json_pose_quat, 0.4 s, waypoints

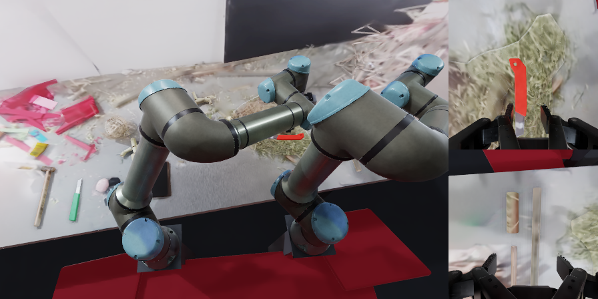R 384 -608 167, 1 0 -100, 0 100 0, 85. L 437 -275 116, -14 -7 -99, -98 13 14, 43. Camera -137 38 982, 49 -3 -87, -8 -100 -2
{"right": {"position": [0.384, -0.608, 0.167], "rotation": [0.005, 0.000, 1.000, 0.002], "gripper": 0.085}, "left": {"position": [0.437, -0.275, 0.116], "rotation": [0.077, 0.660, -0.747, -0.023], "gripper": 0.043}}

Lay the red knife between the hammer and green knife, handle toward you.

{"right": {"position": [0.398, -0.600, 0.181], "rotation": [0.005, 0.000, 1.000, 0.001], "gripper": 0.088}, "left": {"position": [0.443, -0.299, 0.104], "rotation": [0.075, 0.670, -0.738, -0.027]}}
